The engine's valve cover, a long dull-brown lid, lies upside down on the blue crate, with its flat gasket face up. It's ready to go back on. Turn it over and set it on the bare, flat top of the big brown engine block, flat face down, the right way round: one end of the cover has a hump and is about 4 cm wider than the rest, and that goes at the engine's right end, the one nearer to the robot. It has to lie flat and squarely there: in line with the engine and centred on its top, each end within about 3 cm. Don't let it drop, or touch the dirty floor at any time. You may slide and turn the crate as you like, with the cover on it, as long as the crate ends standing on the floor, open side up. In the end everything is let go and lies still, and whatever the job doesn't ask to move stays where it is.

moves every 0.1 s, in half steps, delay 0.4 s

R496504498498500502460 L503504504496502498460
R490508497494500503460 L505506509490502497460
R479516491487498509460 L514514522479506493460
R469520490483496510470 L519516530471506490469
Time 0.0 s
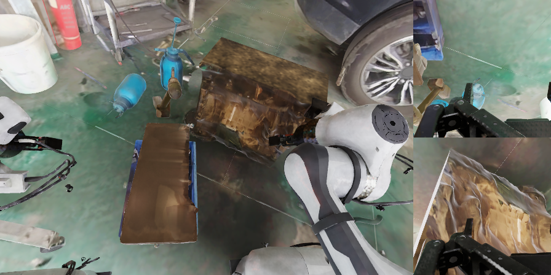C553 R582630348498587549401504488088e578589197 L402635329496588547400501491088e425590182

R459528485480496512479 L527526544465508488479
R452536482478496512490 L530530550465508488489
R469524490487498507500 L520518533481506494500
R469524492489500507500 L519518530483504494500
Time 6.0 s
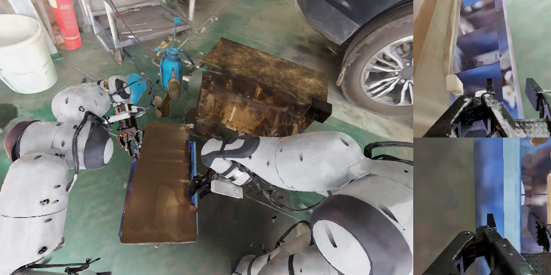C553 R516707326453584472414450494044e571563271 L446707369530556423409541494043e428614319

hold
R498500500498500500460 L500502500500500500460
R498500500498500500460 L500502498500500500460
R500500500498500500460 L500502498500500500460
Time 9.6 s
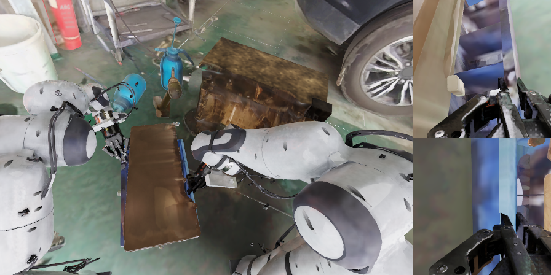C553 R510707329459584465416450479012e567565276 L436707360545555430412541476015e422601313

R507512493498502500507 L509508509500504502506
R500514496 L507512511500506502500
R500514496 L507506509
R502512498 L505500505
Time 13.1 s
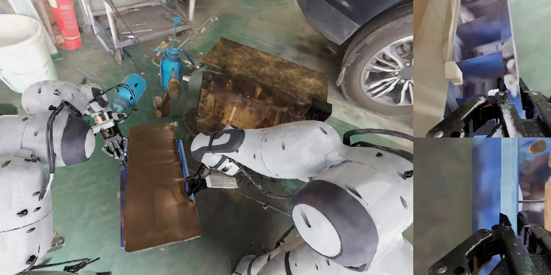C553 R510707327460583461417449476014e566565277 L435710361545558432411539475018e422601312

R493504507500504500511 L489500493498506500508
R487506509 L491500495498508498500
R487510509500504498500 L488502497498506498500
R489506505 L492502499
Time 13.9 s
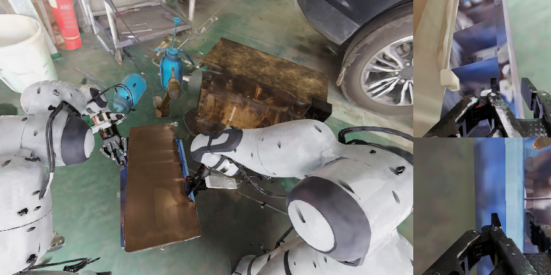C553 R510709328460584463416450478034e565565278 L434709360546556431413542476033e421601313

hold
hold
hold
hold
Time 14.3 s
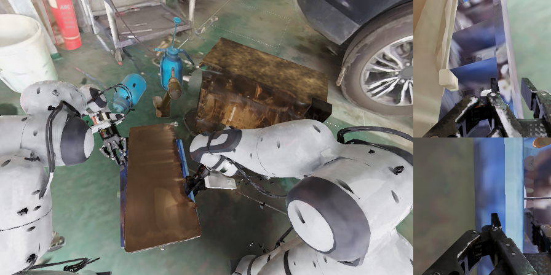C553 R510709328460584463416450478034e565565278 L434709360546556431412542476033e421602313

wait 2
R500498500500500500466 L504500502500502502467
R498498500500500500466 L507500505498504502467
R500498500500500500469 L505500505498502502470
R500500502500500500479 L498504500500500502480
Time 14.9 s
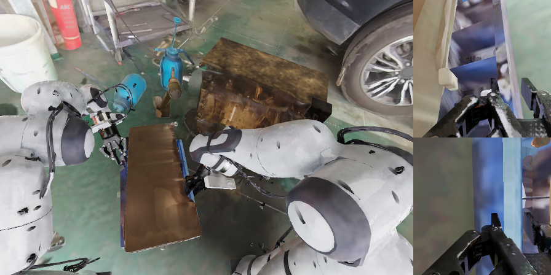C553 R510709328460584463416450478034e565565278 L434710360545556430412542477033e421602313

R502500504500500500483 L494506497502498500484
R502500504500500500483 L493504495502498500484
R503500506500500500483 L493504495502500500484
R503498508 L491504493
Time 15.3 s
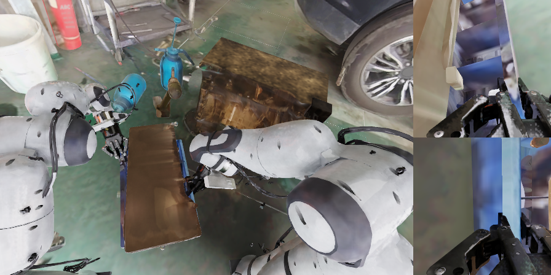C553 R509709328460584463416450479018e565565278 L435709360543555429411540478016e422603314

R503498510 L489504491
R505498513 L489504489
R504498515 L488504486
R506498517 L488502484
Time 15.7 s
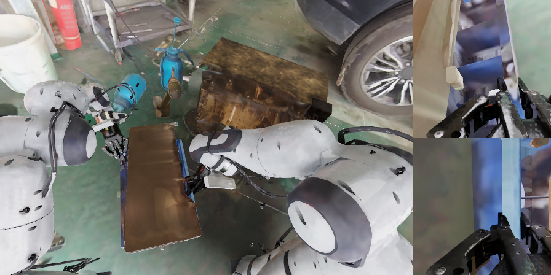C553 R509709328460584463416450478018e565565278 L435709360543556429411540477016e421602313

R506498519 L486502482
R508498521 L486502482
R508498521 L484502480
R507496523 L484502478
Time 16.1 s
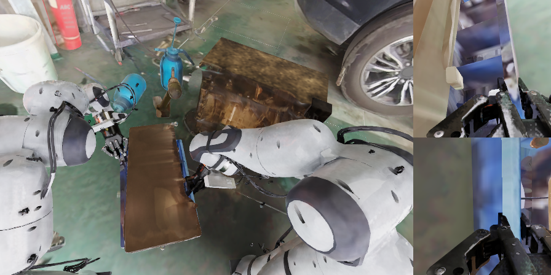C553 R510709328460583462416450478018e565565278 L435709360544556430411540477016e421602313

R507496523 L484502478
R500500500500500500490 L500500500500500500490
hold
hold
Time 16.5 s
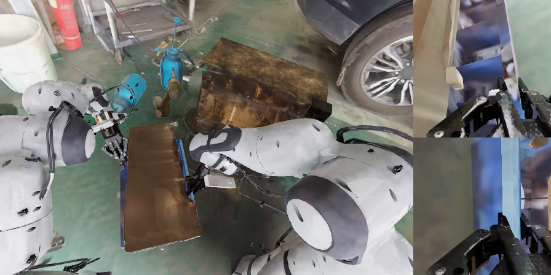C553 R509709328460583461416450479018e565566279 L435709360544557430411540477016e422601313

hold
L498500496
R500498500 L495498491
R500496500 L495496491
R500494500 L495494491
R500492500 L495492491
R500488500 L495490491
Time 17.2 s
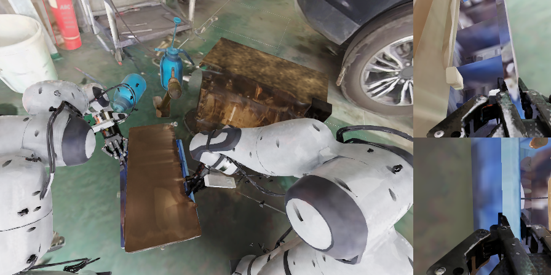C553 R509709328460583461416450479018e565566279 L435709360543557430411540477016e422601313

R500486500 L495486491
R500484500 L495484491
R500484500 L495484491
R500484500 L497484494
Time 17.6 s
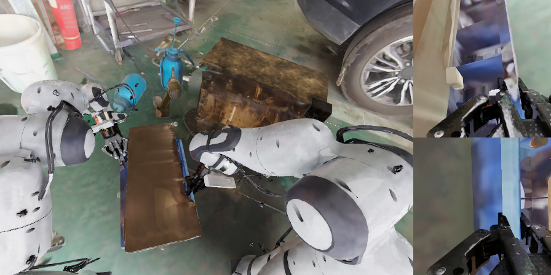C553 R509709328461583461416450479018e565566279 L435709360544558431411540477016e422601312

R500486500 L497484494
R500486500 L497484494
R500488500 L498488496
R498496500500500500485 L502492500
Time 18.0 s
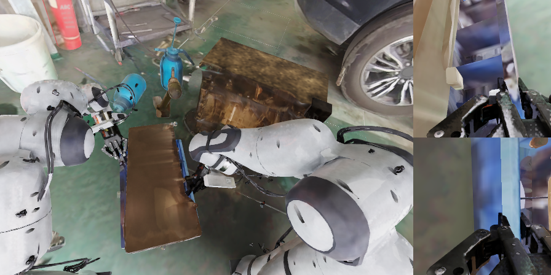C553 R509709328461584462416451479017e565565278 L435709360544558431411540477016e421600312

R498498498500500500486 L502494500
R498498498500500500486 L502496500
L502496500
hold
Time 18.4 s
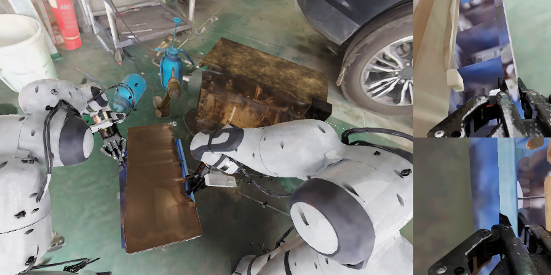C553 R510707328460583462416450479015e566565277 L434708359543557430411540477015e421599312

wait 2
R498500500500498502490 L502498500498498500490
R498500500502496502490 L500496500498496498490
R496500502 L498496498
R496500503500496500490 L497496496500496500490
R496500503500494500490 L495498493500496500490
R493502505500494500490 L493498491500494500490
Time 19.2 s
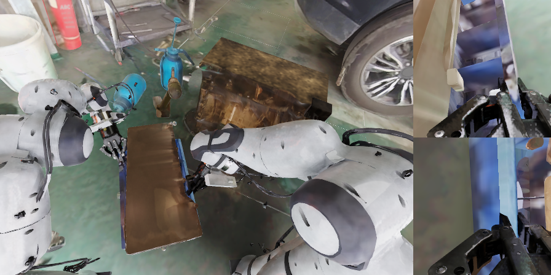C553 R510707328460583462416450478015e566565277 L434707359544557430411540476015e421599312

R493502507500494500490 L490500487
R495502507500492500490 L490500485500494500490
R495502509500492500490 L488500480500492500490
R494504513502492502490 L486502480500490500490
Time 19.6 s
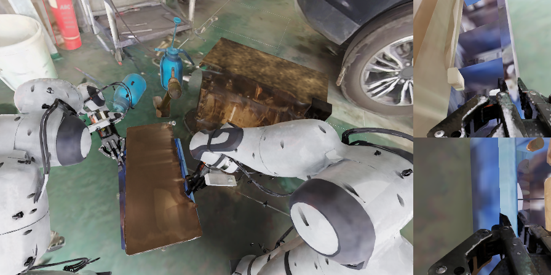C553 R509706328461583461417450475014e565565278 L433706358547556431413541474015e420598311

R492504515502490500490 L484502478500490500490
R494504517502490500490 L486502478500490502490
R492502519502490500490 L485500476502488502490
R492502519502488500490 L485500474502488500490
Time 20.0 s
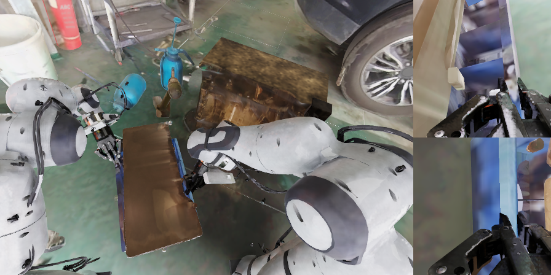C553 R508706328463583458419450471014e564566279 L431706355550555434414541469015e419596309

R489502523502486500490 L481500472500486500490
R489504525502486500490 L481502470500486500490
R487504523502486500490 L482504466500486500490
R487504525502484500490 L482502464502486500490
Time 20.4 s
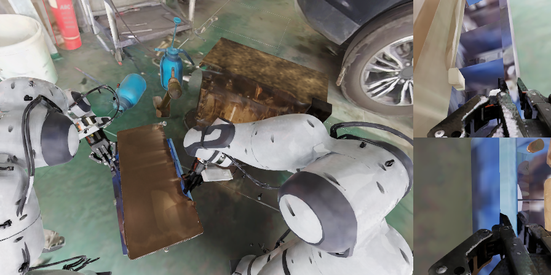C553 R506706329466583455421449465014e562567281 L427706351555556438416540463015e417592306

R483502526502484500490 L480500461500484500490
R481504526502482502490 L481500459500482502490
R479504526502482502490 L481500457500482502488
R477504527502482500490 L481502455500482502489
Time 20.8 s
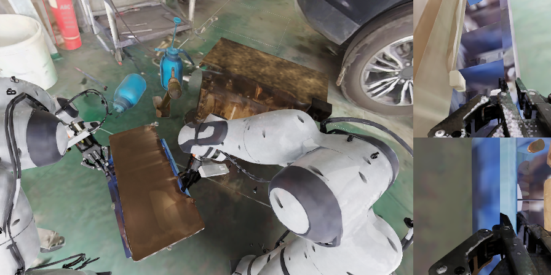C553 R504706332472583452425450457013e560568285 L423706345561556444421541454013e415588302

R476506529502482500490 L483504458500482500489
R476506529502480502490 L485504458500482500490
R476506529502480502490 L487506456500482502490
R476508531502480500490 L490508452500484502491
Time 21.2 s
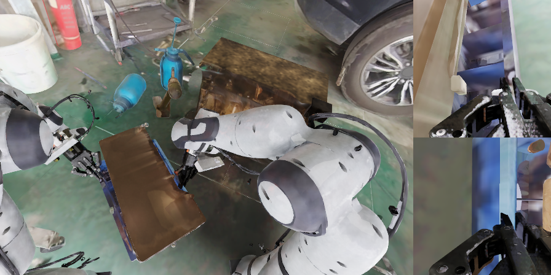C553 R500706335478583449431449448012e556571289 L418705338568556453428541444010e412582296

R476510533504482502490 L492512451498484504491
R500500500500500500490 L500500500500500500492
R500500500500500500490 L500500500500500500493
R509502491 L501502506
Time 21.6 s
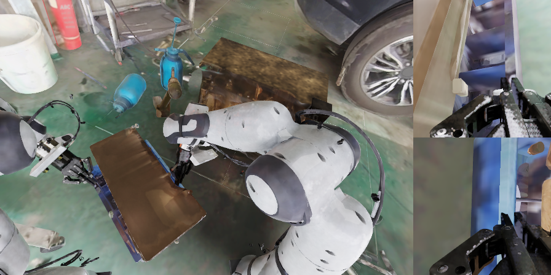C553 R496705338486583445439449439011e553574293 L415704331575556464437542435008e410578290

R512506485498496500491 L494518497
R512506485498498500492 L491524489
R512506485498498500492 L493522495499502506500
R510506487 L493522495499502506500
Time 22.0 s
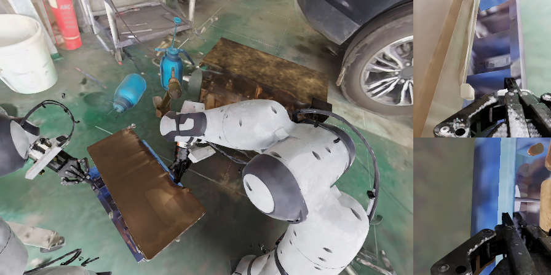C553 R495704339488583445442450436008e552575294 L415701331577554466440543432000e410577287

R510506487 L497516496
R510506487 L498510498
R510506487 L497514496
R510506487 L498510496
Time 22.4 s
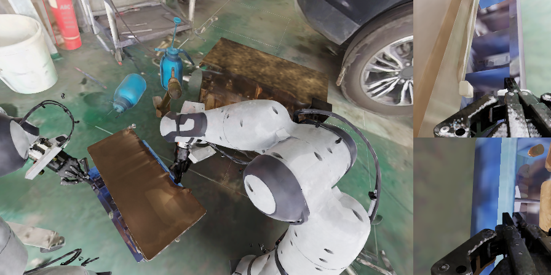C553 R496704339488583446442450436008e552574293 L414702331577555467440542432000e410577287

R510506487 L498510496
R510508487496498500537 L498510496500500502540
R510508487496498500537 L498512496500500502540
R507514491498500500535 L497520494500504504540
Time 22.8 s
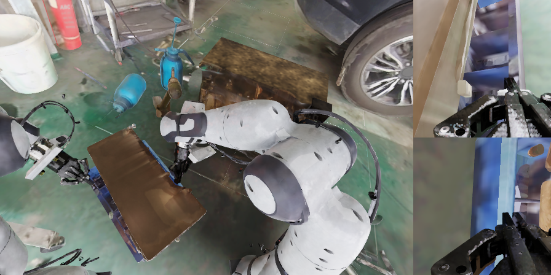C553 R496704339488583446442450436008e552574293 L414702331577555466440542432000e410577288

R500500500500500500525 L500500500500500500532
R500500500500500500515 L500500500500500500522
R499500506502500500506 L498492502500500500513
R505514505 L494502497
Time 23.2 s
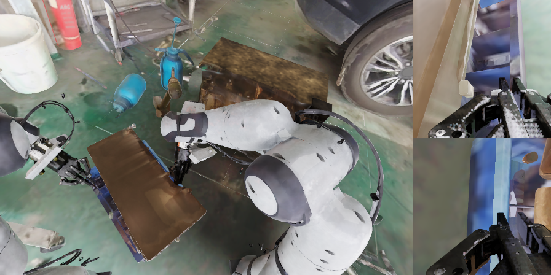C553 R496703337488582444442449437024e553574293 L414702331577555466440542432017e410577287

R506516501 L498504498
R503512504 L498504500
R502508502 L498504500
L496504500
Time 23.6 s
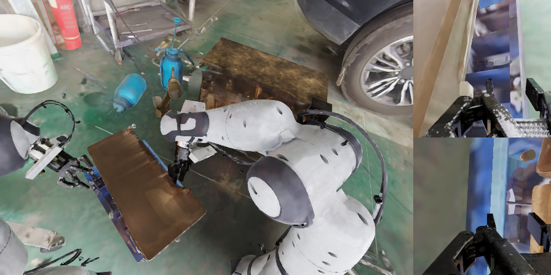C553 R496702337488582445442449437044e553573292 L415702331577555466440542432044e410577287

L498502500
hold
hold
hold
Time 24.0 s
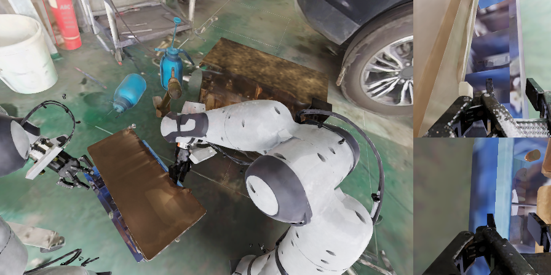C553 R496704337488582445442449437044e553574293 L415702331577555466440542432044e410577287

hold
R498510504502506500500 L498508500500506502500
R495518507502510498500 L496512498498510504500
R495520505502510500500 L498514500498510504500
R496510502 L498508500
R496506502502506500500 L498506500500504502500
R496508502502506498500 L496508498498506502500
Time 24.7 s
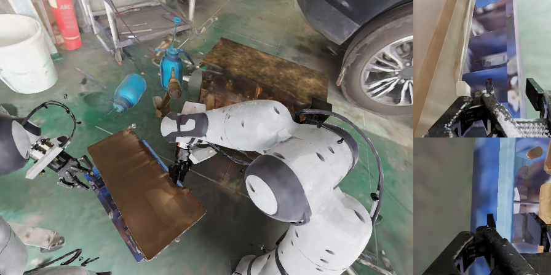C553 R496705338487583446440450438044e553574293 L414703330575556464437541434044e410577288

R496512503502508500500 L498510500498506504500
R496514503502508500500 L498510500498506502500
R498512504502506500500 L498506500500506502500
R498504500 L500504500
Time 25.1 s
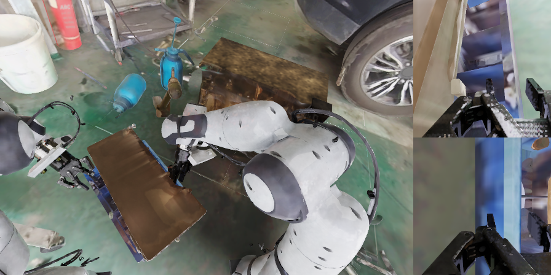C553 R496708339485584448437451440044e552575294 L414705330572557460434539436044e410578290

hold
hold
hold
hold
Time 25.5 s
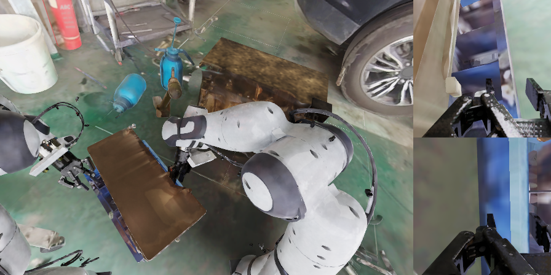C553 R495710340483585449435452442044e552575295 L413706330569557456430537439044e411579292

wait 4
R498504498 L502506500
R498506496 L504512500
R497508494 L506516503
R497508496 L508512503
R495508495 L506510503
R495508495 L506512503
R496506498 L504510502
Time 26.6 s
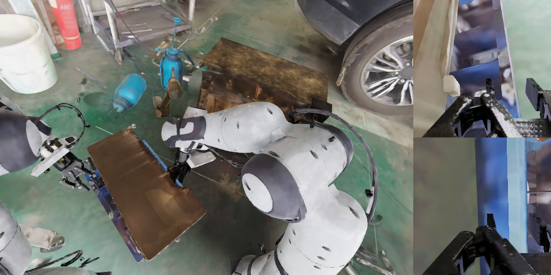C553 R495710339483585449434452442044e551575294 L414708330569557456430537439044e411580292

L502504502
hold
hold
hold
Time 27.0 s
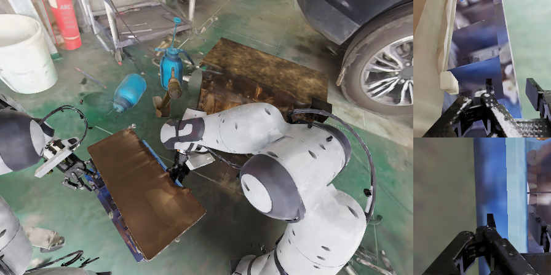C553 R494712338483585450434452442044e551575294 L415711330569557456430537439044e411581294

R500500500500500500460 L500496500498500500460
R500500500500500500460 L500498500498500500460
R500500500500500500460 L500500500500500500460
R500500500500500500469 L500500500500500500469
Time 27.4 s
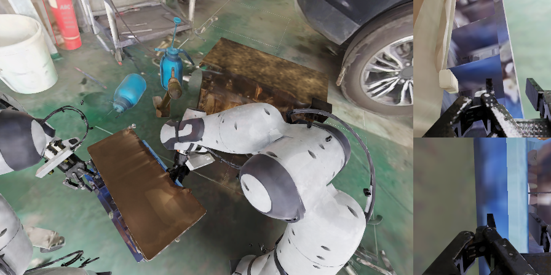C553 R494712338483585450434452442044e551575294 L415711331569558456430537439044e411581294

R502500502500500500478 L500500500500500500479
R502500502500500500478 L498502498500500500483
R502500502500500500478 L498502498500500500483
L498502498500500500483
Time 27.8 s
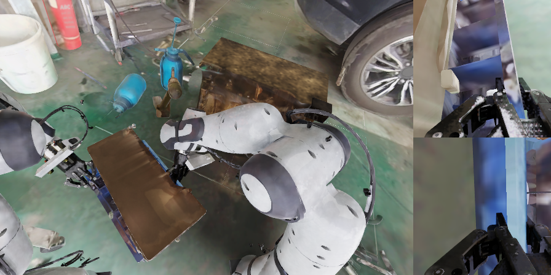C553 R494712338482584449434452442022e551575295 L415710331569557456430537439019e411581294

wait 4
L500500498
hold
R502498502 L498498498
R502494502 L498496498
R502492500 L500492498
R502488500 L500490498
R502488500 L498490498
R502490500 L500490498
R502490500 L500490498
R502490500 L500490498
R502490500 L500490498
R502490500 L500490498
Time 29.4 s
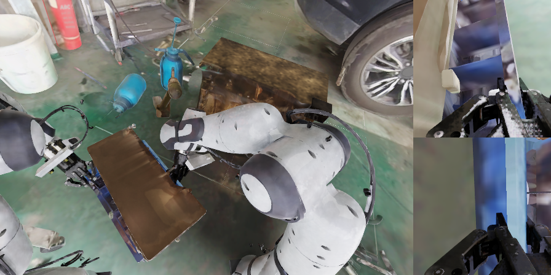C553 R494712338483584449434452442022e551575294 L415710331569558456430537438017e411581294

R502490500 L500490498
R502490500 L500490498
R502490500 L500490498
R502490500 L500490498
R502490500 L500490498
R502490500 L500490498
R502490500 L500490498
R502488500 L500488498
R502486500 L500484498
R502484502 L498482496
R502482502 L500480498
R502480504500496500490 L500480496500496498490
R499480506 L499480494500494498490
R499482508498494500490 L499482490500492498490
R499484508498492500490 L499484490500492498490
R499486512498490500490 L502484486500490498490
R496486514498490502490 L502484484500488498490
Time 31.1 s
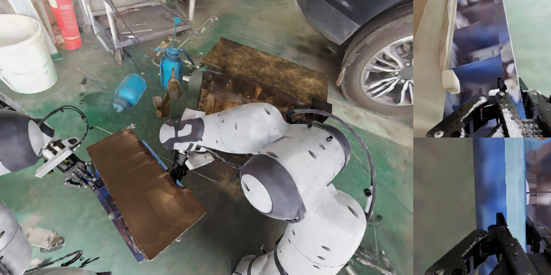C553 R493711339484585450435453440022e551575294 L415710330569558457431536438016e411580293

R494486517498488502490 L502482482500486496490
R494486519498486500490 L502482482500484496490
R491486523498484500490 L502482480502482496490
R491486521498482500490 L505482476502482498490
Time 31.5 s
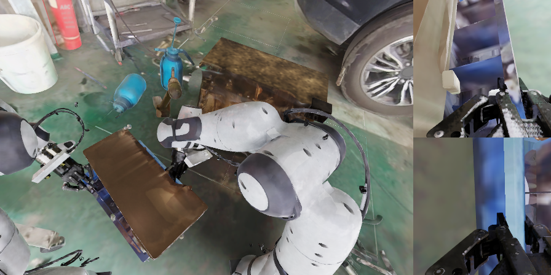C553 R493711340487585449439453437021e550577296 L415710326571558461434536434016e410578290

R500500500500500500490 L500500500500500500490
R500500500500500500490 L500500500500500500490
R512502487 L499502526494504501490
R512502487 L501502526502494500485
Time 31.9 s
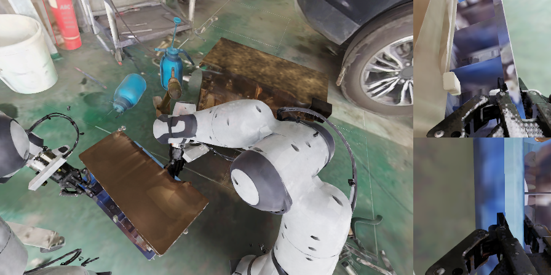C553 R491710343493584447446452431020e548579299 L415710323574558467440536428015e410576287

R512502487 L501502526504496500486
R512502487 L501502526504496500486
R512502487 L501502526504496500490
R507496493 L502498520508492499490
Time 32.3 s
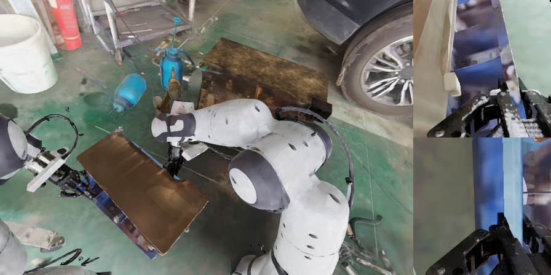C553 R490710344493585447447452430019e547580299 L414709321575557465440534428014e410576287

R504492498496500500490 L502494514512486497490
R504490500496498500490 L503494510512486499490
R502488502498496500490 L503492506506492501490
R499488508498492500490 L504492500502494500490
R497488512500490500490 L507492495500490498490
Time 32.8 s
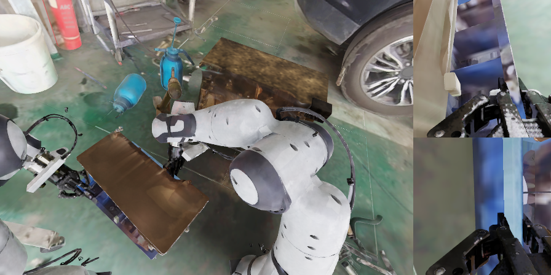C553 R490710344493585448447452430019e547580299 L414709321576557468442536427015e409576286

R492488519500488500490 L508492485500486498490
R489488521500486500490 L509492479500484498490
R485490522498482500490 L511494475500482498490
R485492526500482502490 L513496473500480498490
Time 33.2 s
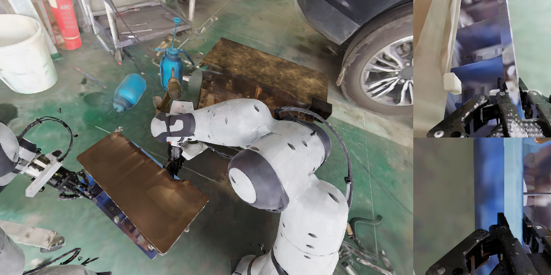C553 R490710344495584446449452429019e547580300 L414709321577559475447538425016e409574283

R500500500500500500490 L500500500500500500490
R500500500500500500490 L500500500500500500490
R507500489 L499502512
R507500489498494498490 L499502512
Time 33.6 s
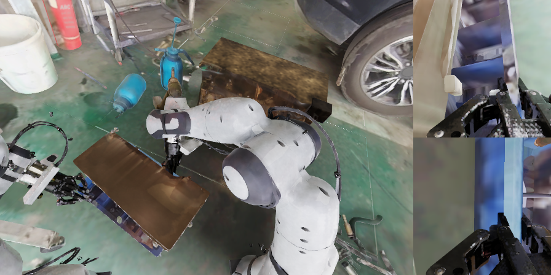C553 R489709347501584445458451424018e545583302 L415709318579559482453538420016e409572279

R507502489 L499502512
R507502489 L499502512
R505498489498500500490 L499500510
R501496488 L499498508500500500490
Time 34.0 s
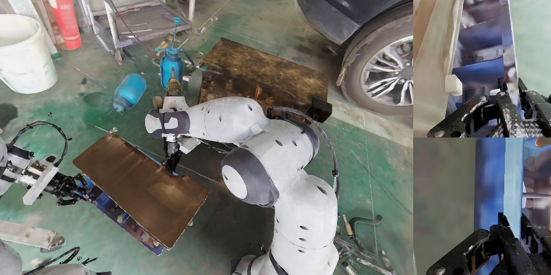C553 R489709348502584446459451423018e544584303 L415709318579558482454538420015e409572278

R501494488498504500490 L499496508
R501492488 L499492506
R501490490498504500490 L500490504500502498490
R501488490 L500488502
R499486492498504500490 L500486500500504498490
R499484494 L502484498
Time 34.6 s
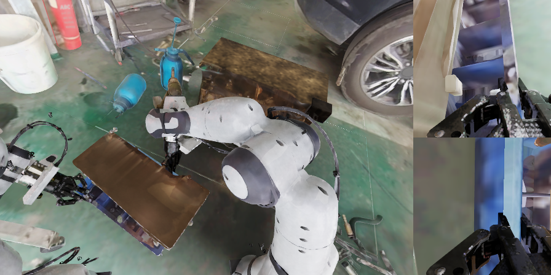C553 R489709348501584446457451424018e545583303 L415709318579558482454537420015e409572279

R499484494 L502484498
R499484494 L502484498
R499484494 L502484498
R499484494 L502484498
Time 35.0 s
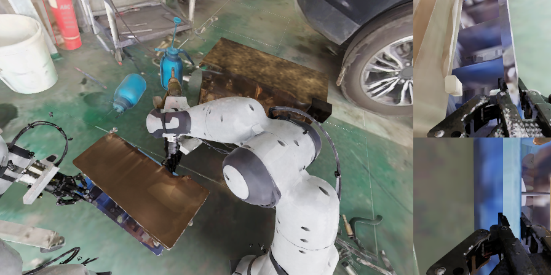C553 R489709348499584446455452425018e545583302 L415709318579558481453537420015e409572279

R499486494 L502486498
R500500500500500500484 L500500500500500500490
R500500500500500500484 L500500500
R500500500500500500484
